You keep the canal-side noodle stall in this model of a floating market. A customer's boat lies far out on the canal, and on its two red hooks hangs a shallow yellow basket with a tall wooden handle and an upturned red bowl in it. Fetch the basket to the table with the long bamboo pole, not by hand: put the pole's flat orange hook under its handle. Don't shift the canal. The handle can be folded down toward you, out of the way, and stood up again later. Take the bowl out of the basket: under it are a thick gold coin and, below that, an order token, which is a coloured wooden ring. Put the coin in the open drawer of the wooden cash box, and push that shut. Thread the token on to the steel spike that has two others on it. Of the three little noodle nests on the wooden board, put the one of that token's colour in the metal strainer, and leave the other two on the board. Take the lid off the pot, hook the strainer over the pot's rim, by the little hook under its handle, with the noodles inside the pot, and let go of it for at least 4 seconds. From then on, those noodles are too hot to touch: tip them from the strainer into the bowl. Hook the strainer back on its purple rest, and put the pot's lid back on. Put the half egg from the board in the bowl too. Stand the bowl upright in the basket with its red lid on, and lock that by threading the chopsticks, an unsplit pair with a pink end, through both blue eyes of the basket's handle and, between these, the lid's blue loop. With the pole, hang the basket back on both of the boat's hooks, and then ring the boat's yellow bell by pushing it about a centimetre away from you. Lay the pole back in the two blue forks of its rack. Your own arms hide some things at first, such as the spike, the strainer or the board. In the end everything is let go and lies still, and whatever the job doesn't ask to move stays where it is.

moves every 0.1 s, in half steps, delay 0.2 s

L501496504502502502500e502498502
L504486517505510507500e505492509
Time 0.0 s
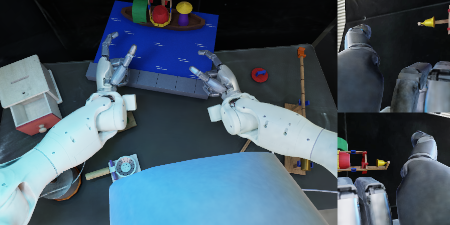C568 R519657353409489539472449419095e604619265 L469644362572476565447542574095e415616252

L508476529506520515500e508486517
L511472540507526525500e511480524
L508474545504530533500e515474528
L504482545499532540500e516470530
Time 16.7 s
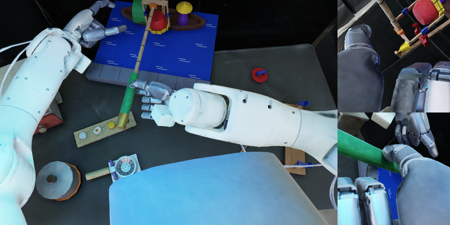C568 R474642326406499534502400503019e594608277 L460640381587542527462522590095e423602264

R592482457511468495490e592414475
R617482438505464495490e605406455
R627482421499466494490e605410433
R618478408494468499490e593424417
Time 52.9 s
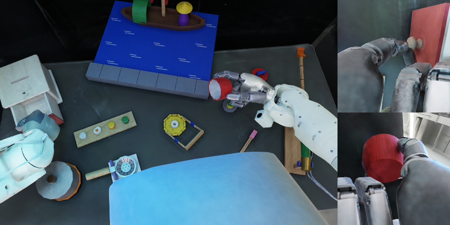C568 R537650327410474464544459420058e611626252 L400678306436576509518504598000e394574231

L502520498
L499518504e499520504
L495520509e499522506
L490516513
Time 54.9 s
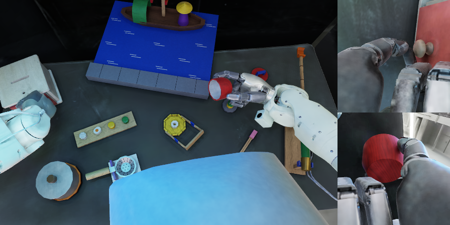C568 R537650327410474464544459420058e611626252 L390685326436576509518504598000e400581245

L497500508
L497500508
L508464483
L522428454
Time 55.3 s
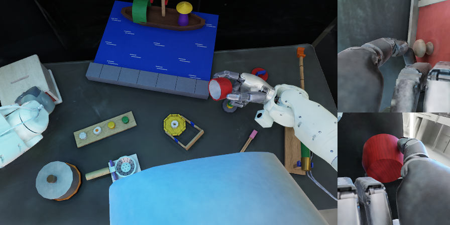C568 R537650327410474464544459420058e611626252 L389685329436576508518504598000e400581245

L512438471502500500540
L501462496502498500540
L500484500500500500540
L500496500500500500540
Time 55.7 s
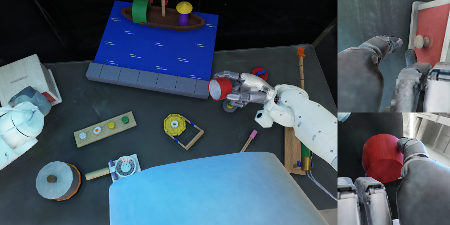C568 R537650327410474464544459420058e611626252 L392674323436576509518504598034e397576238

L500500498500500500537
L500500500500500500519
L500500500500500500505
hold
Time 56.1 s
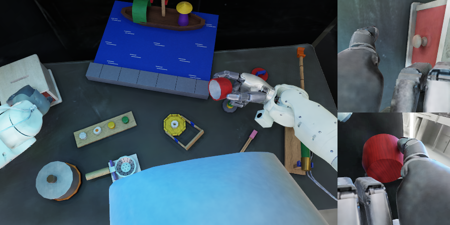C568 R537650327410474464544459420058e611626252 L392673323436576509518504598079e397575237

hold
L522506501499502492500e500504500
L578518504500506472500e498514500
L644524506499514445500e494526497
L689512504501520428500e493534493
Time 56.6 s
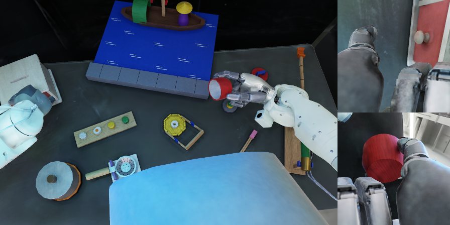C568 R537650327410474464544459420058e611626252 L399675324444582510521502598079e396577237

L705484502504522422500e491538489
L696452499506522422500e492538487
L664432497509520431500e494532485
L619432497511516447500e496524487
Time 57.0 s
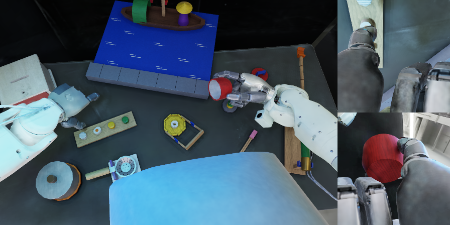C568 R537650327410474464544459420058e611626252 L442671325499598517533484593079e395583236

L567454496508510469500e497514492
L523484497503504488500e499506496
L504498499
hold
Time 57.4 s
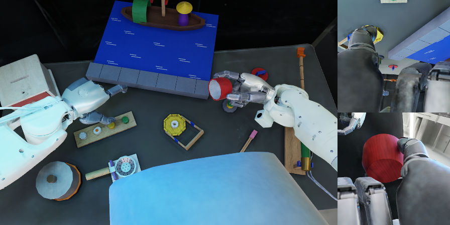C568 R537650327410474464544459420058e611626252 L458661324526594522534470589079e394587234

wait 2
L514500502501502496500e503504506
L552498507504504486500e509514521
L599496511505508474500e521532539
L640494510507508461500e532552550
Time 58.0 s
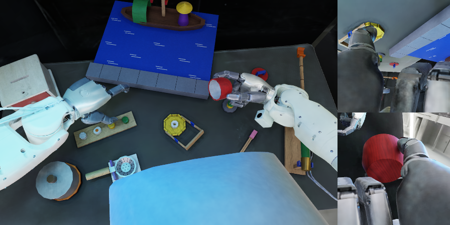C568 R537650327410474464544459420058e611626252 L463661325531592523534467588079e396590237

L667488503507506448500e544570554
L678476494504502438500e554586549
L671466489499496431500e562598536
L647460488493488429500e566604520
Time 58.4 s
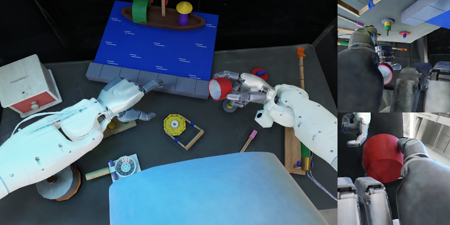C568 R537650327410474464544459420058e611626252 L496656326563573526522451585079e404603245

L616460492488482432500e566600504
L581466496487480442500e559586493
L550476500488482454500e548564490
L524488501491488473500e529538492
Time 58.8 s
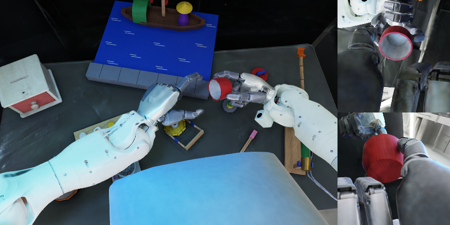C568 R537650327410474464544459420058e611626252 L521648325587537532487454588079e416621248

L508498501497496490500e511514495
hold
hold
hold
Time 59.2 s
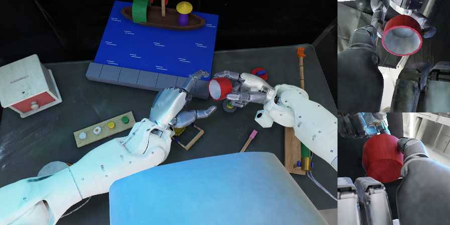C568 R537650327410474464544459420058e611626252 L524646325590527535477460589079e421628247

hold
L512502503
L521506509
L525506509
L525506509
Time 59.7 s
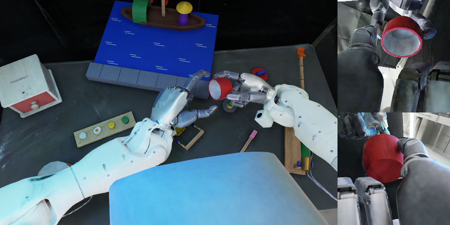C568 R537650327410474464544459420058e611626252 L526647326590527535477460589079e423629248

Re495514489 L527508509e529524496
Re493516489 L521506507e523524491
L512506502
L508502503
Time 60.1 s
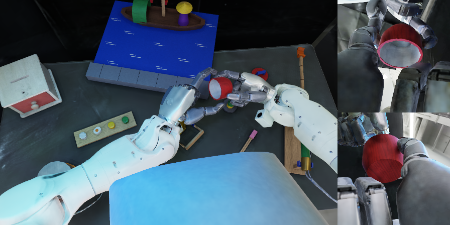C568 R536650327410474464544459420058e611627251 L531649328590527535477460589079e428632249

L504502501500500502460
L502500500500500502460
L502500500500500500460
L500500500500500500460
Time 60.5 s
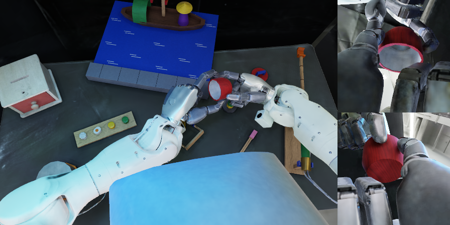C568 R537650327410474464544459420058e610628251 L532649328589527536477460589059e429633249

L500500498500502500460
R500500500500500498520
R500500500500500498520
R500500500500500500518
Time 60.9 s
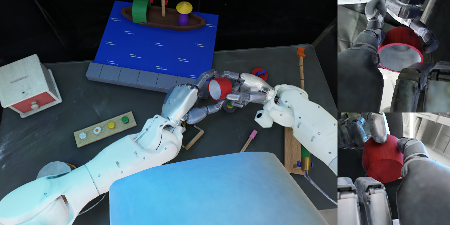C568 R537650327410474464544459420058e610628251 L532649328590527535477460589059e429633249

hold
hold
hold
hold
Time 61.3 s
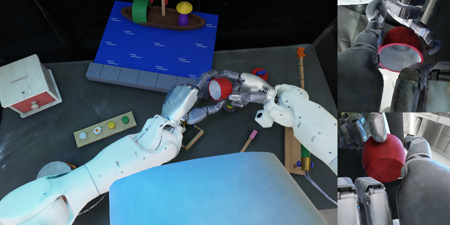C568 R537650327410474464544459420073e610628251 L532649328590527535478460589059e428633248

R510502503 L490498497
R519506506 L481496494
R521506509 L477496493e483508478
R517504508e490510497 L481494494e487510476
R513504506e491512495 L485498494
R512474503 L487466494
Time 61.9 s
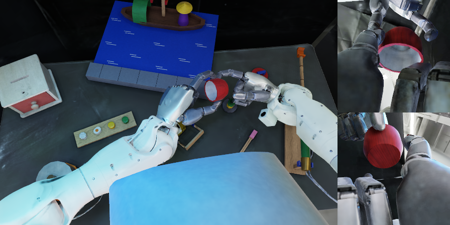C568 R541651328410475464544459420073e610627251 L528648327590527535478460589059e425632246

R514440504 L487432494
R510460503 L490454499
R502490500 L496490501
hold
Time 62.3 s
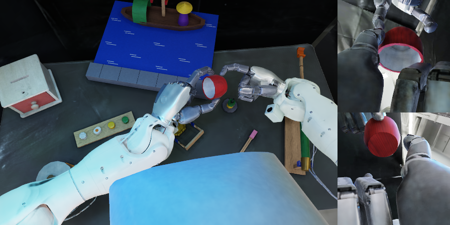C568 R543644329410474464544459420073e612627250 L526639326590527535478460589059e422631245

hold
hold
L500504498503502506490e498494504
L503512492509512521490e489480511
L500522488517526538490e478462517
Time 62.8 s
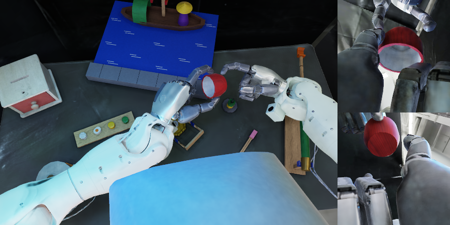C568 R543644329410474464544459420073e612626250 L526639325590528534479459589059e420629246

L484540484523536555490e469446522
L457560487523540569490e461432521
L420574494518540579490e458422517
L381576501512536584490e457416509
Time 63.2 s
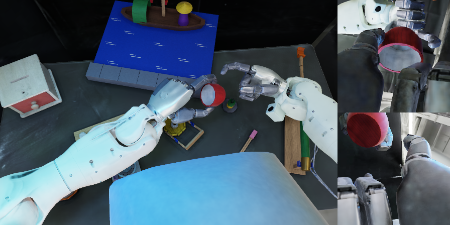C568 R543644329410474464544459420073e612626250 L523648322579559519521446581059e415619249

L348570509503528585490e458416501
L327554512496518580490e463422493
L323532510491508569490e468430486
L340514506491502557490e472444482
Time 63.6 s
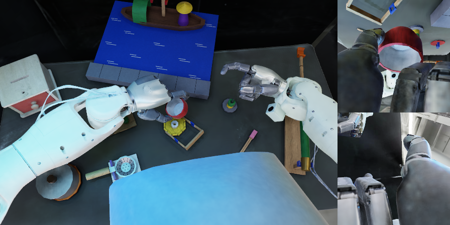C568 R543644329410474464544459420073e612626250 L493664322531595507566473570059e407603250

L373500502491498541490e480460485
L423496500493498523490e489476491
L472498500497498510490e496490498
hold
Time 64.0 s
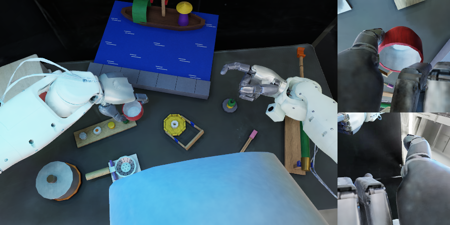C568 R543644329410474464544459420073e612626250 L467666323500600500571500571059e402593247

hold
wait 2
R488506497501498496500e498500502
R457522487502490482500e495498511
R419544472506478467500e487494525
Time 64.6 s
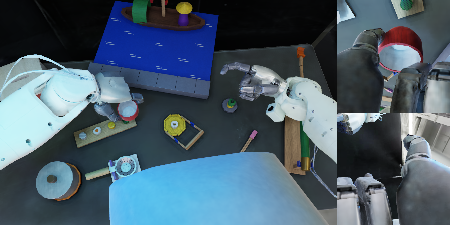C568 R542644329410475464544458420073e612626251 L466666323499600500570501571059e402592247

R393562456512470453500e481490536
R384578445520466440500e477484541
R391588440529464431500e474478547
R408592444540464426500e471472553
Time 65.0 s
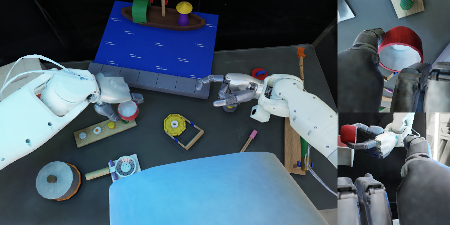C568 R521658320417511445543449425073e608624257 L466666323499600500570501571059e402592247

R433590457550466426500e469466555
R457580476559470429500e467460552
R474562495565472436500e467456550
R488540513567474446500e470452547
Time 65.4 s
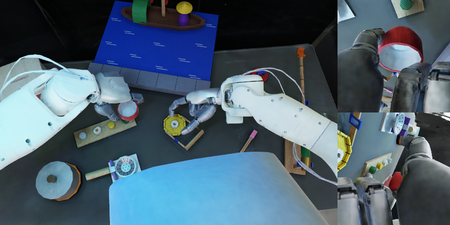C568 R507678311455570444535456417073e602617268 L466666323499600500570501571059e402592247

R495520524566476456500e473452539
R498504528561480465500e476456531
R499492526551484476500e481462524
R497488520538488485500e486470516
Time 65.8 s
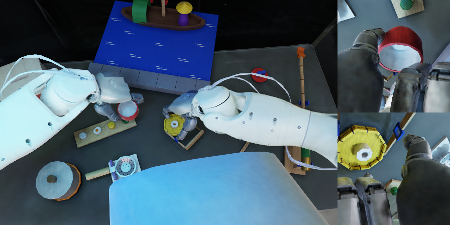C568 R505683315492598482539486409073e596608276 L466666323499600500570501571059e402592247

R498492512521492491500e491482511
R499496504508498497500e496494503
hold
hold
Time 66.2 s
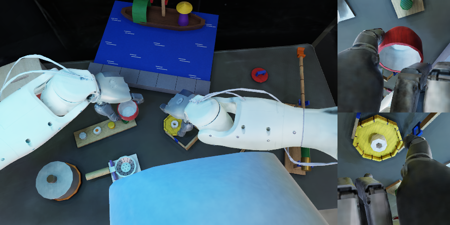C568 R505682317500600500544500410073e594603279 L466666323499600500570501571059e402592247

hold
hold
R498504500500498500482
R498508500500498500482
R498512500500500500475
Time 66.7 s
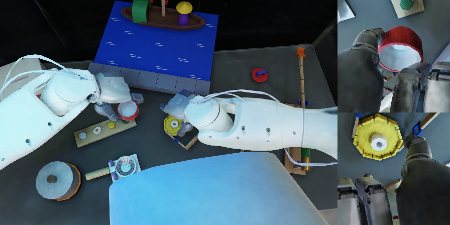C568 R505682317500600500544500410061e594604279 L466666323499600500570501571059e402592247

R498514500500500500484
R498520500500500500490
R500526500
R500528500
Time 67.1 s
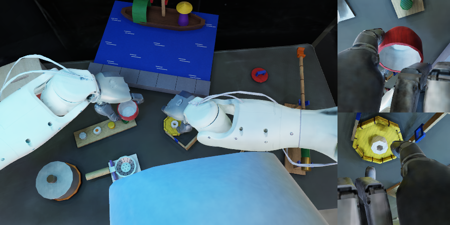C568 R505685318500600500544500410038e593605279 L466666323499600500570501571059e402592247

R498526500
R498522498e497524492
R498514498e501522492
R500510498
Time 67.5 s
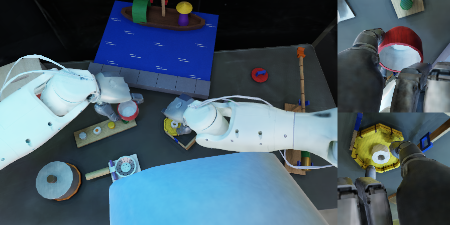C568 R505691317500600500544500410036e592608278 L466666323499600500570501571059e402592247

R500504500500500500464
R500500500500500500464
R500500500500500500482
R500500500500500500482
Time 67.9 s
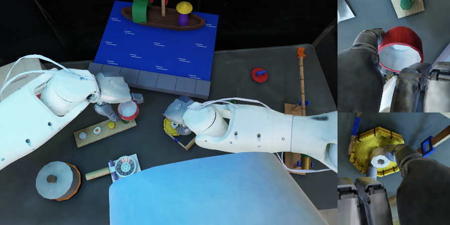C568 R505691317500600500544500410021e592609277 L466666323499600500570501571059e402592247

R500500500500500500482
R500460500
R500420500
R501446504
R502488502
hold
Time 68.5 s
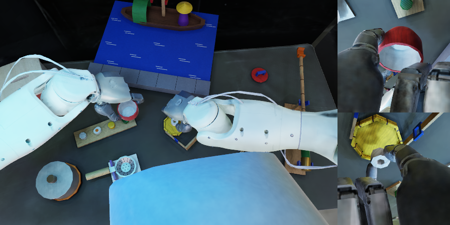C568 R504681318500600501544501410021e594606278 L466666323499600500570501571059e402592247

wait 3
R517496510498502502490e513502494
R560484536498508504490e548506474
R621472564497514506490e585508446
R674464574499518504490e604502424
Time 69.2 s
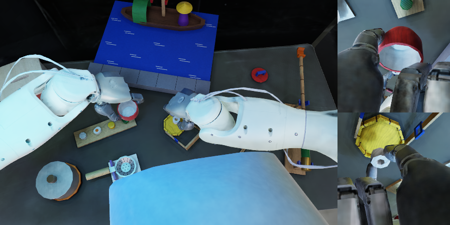C568 R510680321499600499542500409021e600605274 L466666323499600500570501571059e402592247

R703460566501520496490e601490416
R690464544501518492490e582484424
R628474522501512494490e551486448
R552490507e519494478
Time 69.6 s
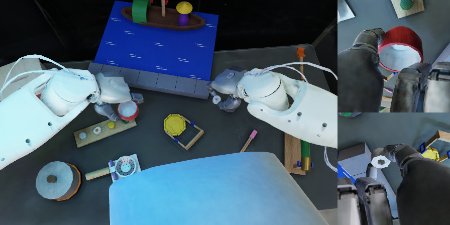C568 R548672334499600500530500404021e617605262 L466666323499600500570501571059e402592247

R508498501
hold
hold
hold
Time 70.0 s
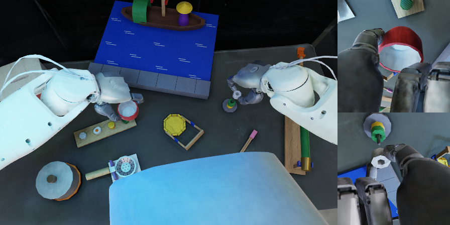C568 R555670335501600499527499404021e621604257 L466666323499600500570501571059e402592247

R500512500
R498524502
R498530502
R498528500502500502490
R498520500
R500520500
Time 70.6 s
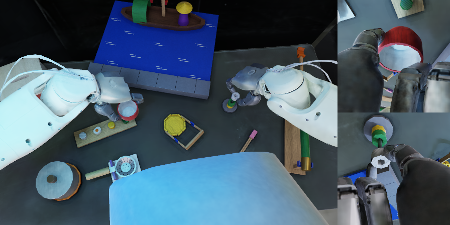C568 R555676335500600500528500404021e620606257 L466666323499600500570501571059e402592247

R500524502
R500526500
R498522500
R498514500
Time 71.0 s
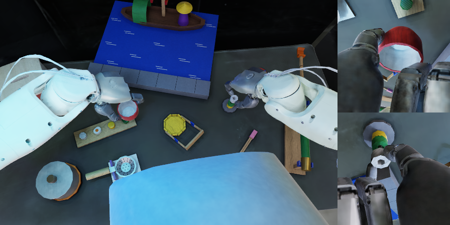C568 R555680335500600500527500404021e620607257 L466666323499600500570501571059e402592247

R500508500
R500504500500500500518
R498502500500500500518
R500500500500500500514
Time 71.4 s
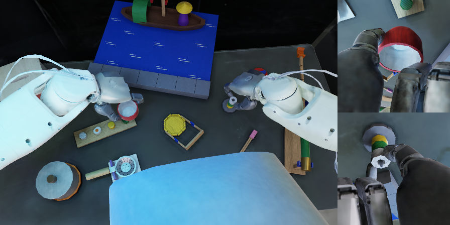C568 R555683335500600500527500404021e619608257 L466666323499600500570501571059e402592247

hold
hold
hold
hold
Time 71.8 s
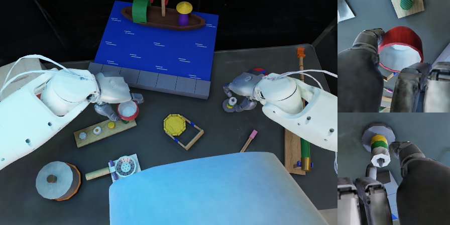C568 R555683335500600500528500404033e619608257 L466666323499600500570501571059e402592247

R500466500
R500430500
R502452502
R502488502
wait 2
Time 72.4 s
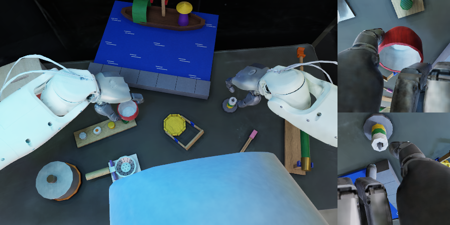C568 R555674335500600500528500404033e621605257 L466666323499600500570501571059e403593248

hold
L520510503e507510509
L570538501502502502490e530538530
L626566494e557572545
L658574482e573592546
L648562474498500498490e575590532
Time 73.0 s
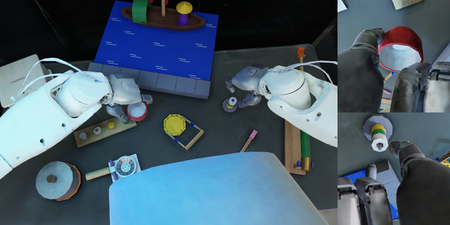C568 R555674335500600500527500404033e621605257 L480673323498600501570501571059e408600252

L601538479e553562515
L539514491e522524505
L508504499
hold
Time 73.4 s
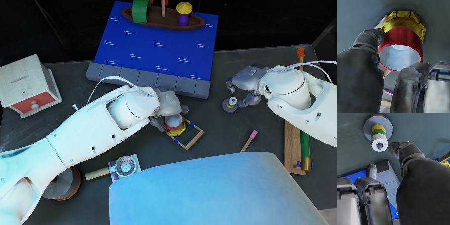C568 R555674335500600500527500404033e621605257 L502681319499600500571501571059e419613257

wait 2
L500512500
L500524500
L502528500498500504490
L502522500e512484518
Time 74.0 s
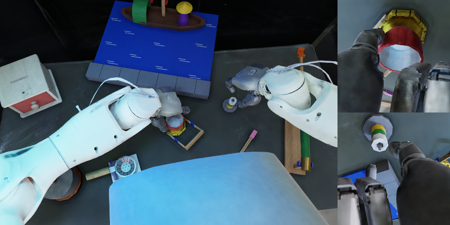C568 R555674335500600500527500404033e621605257 L502684319499600500570501571059e420613257

L502512498e506476517
L499504504
L502504502500500500518
L502500500500500500518
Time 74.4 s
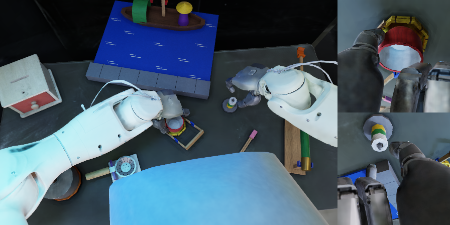C568 R555674335500600500527500404033e621605257 L502687319497600499570503571059e421612259

L500500500500500500516
hold
hold
hold
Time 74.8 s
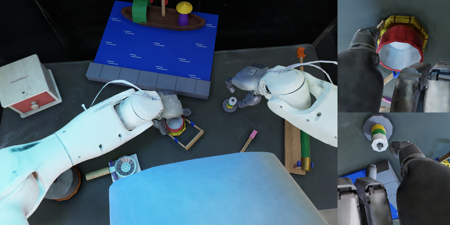C568 R555674335500600500527500404033e621605257 L502688320497600499570503571071e421611260

hold
L500458500
L500416500
L500404502502500500465
L498410500500500500465
L498450500500500500488e490470503
